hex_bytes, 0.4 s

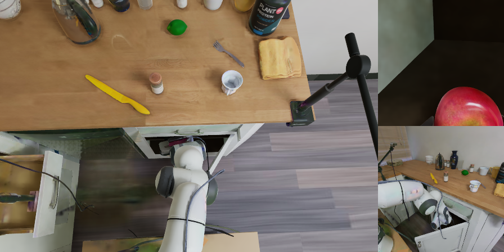R -73 1406 409, -22 48 85, 97 0 25, 74. Camera 1456, 2 95 30, 100 -2 0

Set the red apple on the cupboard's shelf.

8088027D97FD7E380C000
